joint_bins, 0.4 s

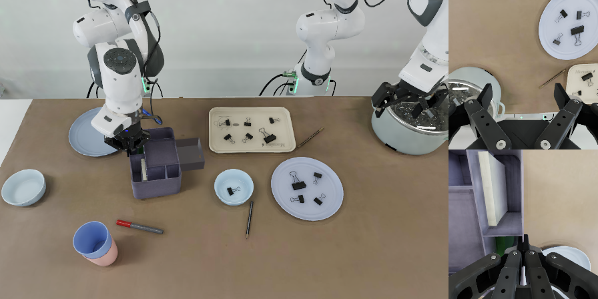R joints 38 -3 -21 -131 -13 126 13, 488 -291 105, 2 -16 -99, 20 -97 16, 3. L joints 5 -3 -8 -99 1 93 5, 529 424 307, -6 3 -100, -7 -100 -3, 88. Camera 1041 -33 886, -58 3 -81, 3 100 2

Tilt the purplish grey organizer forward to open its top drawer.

126 130 121 125 147 135 107 0 128 128 128 128 128 128 128 255
